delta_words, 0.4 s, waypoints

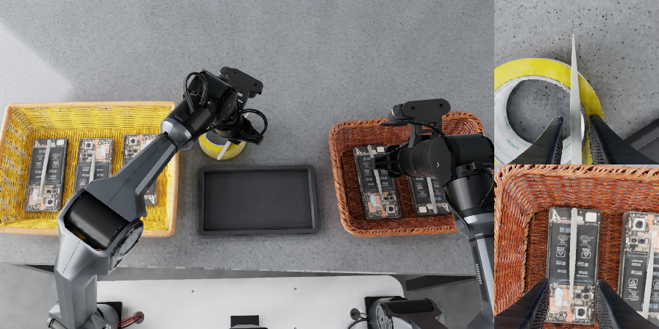R 286 713 280, -2 94 35, 99 -1 10, 34. L -19 797 375, 11 98 19, 86 0 -52, 20. Camera 861, 1 94 35, 100 -1 0

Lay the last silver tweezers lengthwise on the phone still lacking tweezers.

R right 0 open 1 L left 2 down 8 near 2 tipnear 1 tipleft 1 open 1
